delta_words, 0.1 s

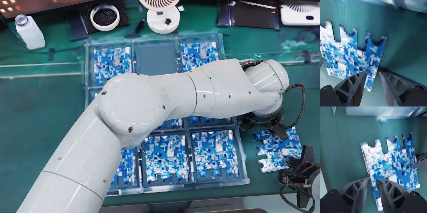R 348 789 116, -7 92 37, 11 -36 92, 19. L 324 790 227, 43 89 -14, -31 29 90, 22. Camera 805, 0 94 35, 100 0 0

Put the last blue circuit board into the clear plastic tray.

R right 0 tipaway 0 close 1 L left 1 down 2 near 1 tipaway 0
